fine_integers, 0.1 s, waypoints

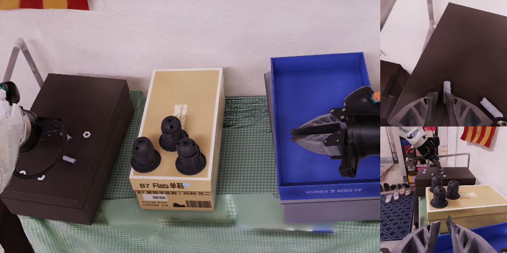R 552 -2 213, 17 93 -34, 98 -18 -1, 15. L 628 486 122, 56 13 -81, 23 -97 0, 16. Camera -2 3 957, 61 18 -78, 11 -98 -14
55197,-194,21331,-16132,-13383,-11312,1461,62820,48617,12190,-29076,-3311,-9280,1571

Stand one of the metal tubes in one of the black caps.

55185,-172,21339,-16126,-13407,-11282,1510,63044,48394,11649,-29166,-3102,-9226,1460
